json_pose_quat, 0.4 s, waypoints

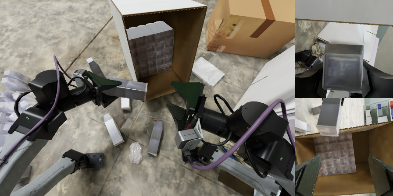R 192 -98 384, 48 86 -18, 39 -3 92, 87. L 258 83 323, 55 -76 -36, 39 -14 91, 50. Camera 54 -6 728, 37 -4 -93, -5 -100 3
{"right": {"position": [0.192, -0.098, 0.384], "rotation": [0.050, 0.323, 0.696, 0.639], "gripper": 0.087}, "left": {"position": [0.258, 0.083, 0.323], "rotation": [0.557, 0.748, 0.345, 0.109], "gripper": 0.050}}

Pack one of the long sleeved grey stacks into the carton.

{"right": {"rotation": [0.050, 0.324, 0.696, 0.639]}, "left": {"position": [0.252, 0.050, 0.352], "rotation": [0.645, 0.689, 0.328, 0.036], "gripper": 0.007}}
